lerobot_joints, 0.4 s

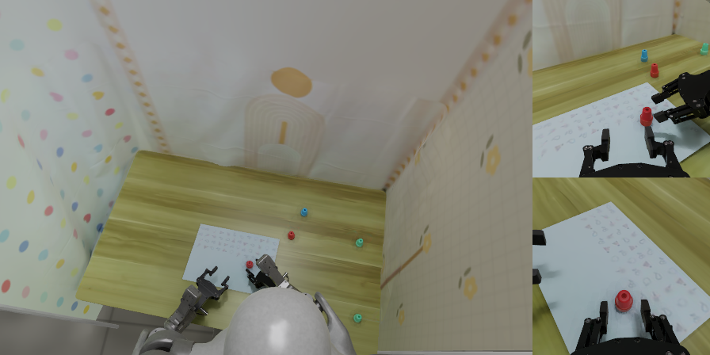R joints -18 17 -36 -114 -6 33 15, 293 72 50, 50 66 -56, 79 -61 0, 39. L joints 57 19 -6 -114 -12 -19 -27, 248 180 89, 83 -50 -25, -52 -85 0, 42. Camera 46 33 1300, 42 3 -91, 10 -99 2
{"right_j1.pos": -18.3, "right_j2.pos": 16.6, "right_j3.pos": -36.4, "right_j4.pos": -114.4, "right_j5.pos": -5.8, "right_j6.pos": 32.9, "right_j7.pos": 14.9, "right_grip.pos": 55, "left_j1.pos": 56.6, "left_j2.pos": 19.5, "left_j3.pos": -6.3, "left_j4.pos": -114.2, "left_j5.pos": -12.0, "left_j6.pos": -19.3, "left_j7.pos": -27.0, "left_grip.pos": 60}

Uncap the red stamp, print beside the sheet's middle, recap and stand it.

{"right_j1.pos": -16.1, "right_j2.pos": 14.5, "right_j3.pos": -37.2, "right_j4.pos": -110.9, "right_j5.pos": -6.2, "right_j6.pos": 32.1, "right_j7.pos": 14.6, "right_grip.pos": 54, "left_j1.pos": 56.6, "left_j2.pos": 19.5, "left_j3.pos": -6.3, "left_j4.pos": -114.2, "left_j5.pos": -11.9, "left_j6.pos": -19.3, "left_j7.pos": -27.0, "left_grip.pos": 60}
